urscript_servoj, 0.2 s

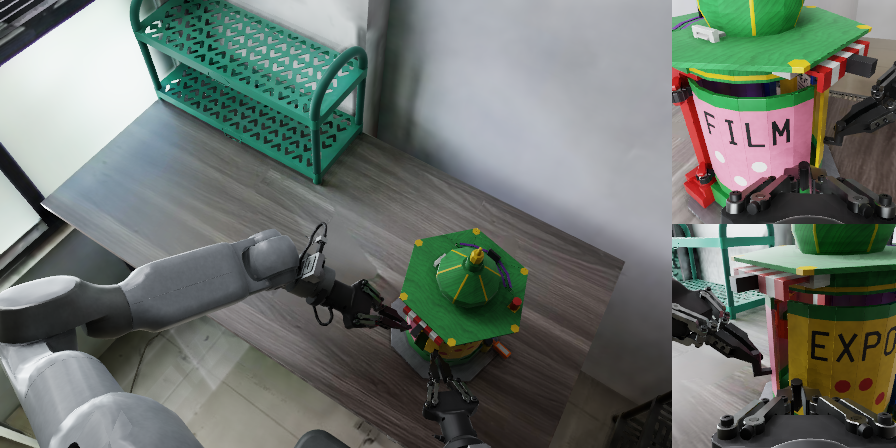R joints -48 49 -42 108 36 -2 29, 412 66 107, 73 59 -34, 63 -78 0, 11. L joints 42 -30 16 -90 -34 -1 41, 435 146 107, 29 -82 -49, -94 -34 0, 11. Camera 62 53 1073, 43 28 -86, 54 -84 0
servoj([-0.8430, 0.8506, -0.7313, 1.8928, 0.6205, -0.0276, 0.4974]) # right
rq_move(224) # right
servoj([0.7404, -0.5231, 0.2846, -1.5721, -0.5955, -0.0169, 0.7197]) # left
rq_move(224) # left

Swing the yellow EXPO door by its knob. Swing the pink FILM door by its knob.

servoj([-0.8365, 0.8712, -0.7298, 1.8816, 0.6217, -0.0381, 0.5016]) # right
rq_move(255) # right
servoj([0.7356, -0.5322, 0.2883, -1.5761, -0.5901, -0.0063, 0.7167]) # left
rq_move(255) # left
